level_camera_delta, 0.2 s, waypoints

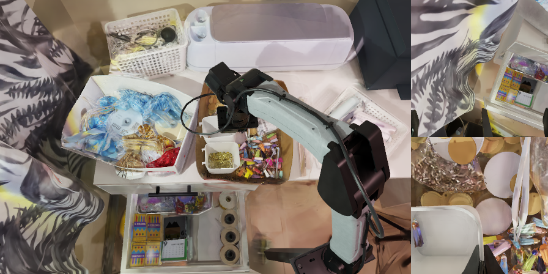R 84 691 322, 3 99 13, 100 -4 7, 2. L -392 459 -16, -18 88 44, 92 0 39, 98. Camera 776, 0 92 39, 100 0 0

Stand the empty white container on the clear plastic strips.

R500476504504500503498
